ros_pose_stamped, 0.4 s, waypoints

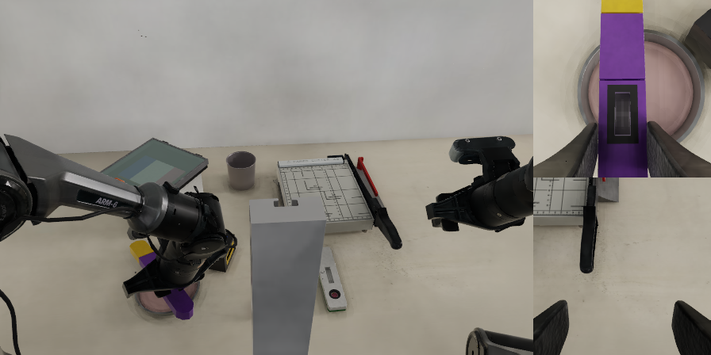R 214 -322 156, 57 1 -82, 1 -100 -1, 70. L 220 145 36, 30 34 -89, 52 -84 -15, 31. Camera -227 20 603, 78 -7 -62, -9 -100 0
right_pose: {position: {x: 0.2139, y: -0.3220, z: 0.1556}, orientation: {x: -0.954, y: -0.005, z: -0.299, w: 0.006}}
right_gripper: {position: 0.0698}
left_pose: {position: {x: 0.2196, y: 0.1454, z: 0.0356}, orientation: {x: -0.940, y: -0.249, z: -0.193, w: 0.129}}
left_gripper: {position: 0.0308}

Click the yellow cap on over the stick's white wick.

right_pose: {position: {x: 0.2150, y: -0.3228, z: 0.1586}, orientation: {x: -0.954, y: -0.003, z: -0.301, w: 0.004}}
right_gripper: {position: 0.0702}
left_pose: {position: {x: 0.2285, y: 0.1410, z: 0.0210}, orientation: {x: -0.937, y: -0.246, z: -0.214, w: 0.125}}
left_gripper: {position: 0.0000}
